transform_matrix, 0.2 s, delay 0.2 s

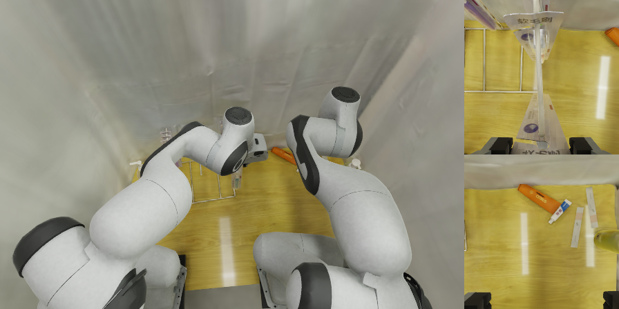R 329 -348 347, -2 -1 -100, 3 -100 0, 78. L 303 -76 316, -1 0 -100, 12 -99 -1, 41. Camera -91 -42 1126, 48 -2 -88, -5 -100 -1
right matrix: 0.999 0.026 -0.020 0.329 0.026 -1.000 -0.005 -0.348 -0.021 0.005 -1.000 0.347; gripper: 0.078
left matrix: 0.993 0.115 -0.012 0.303 0.115 -0.993 0.005 -0.076 -0.012 -0.006 -1.000 0.316; gripper: 0.041

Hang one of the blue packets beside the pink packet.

right matrix: 0.999 0.027 -0.020 0.329 0.027 -1.000 -0.004 -0.348 -0.020 0.004 -1.000 0.347
left matrix: 0.994 0.109 -0.017 0.314 0.109 -0.994 0.000 -0.076 -0.017 -0.002 -1.000 0.315; gripper: 0.037
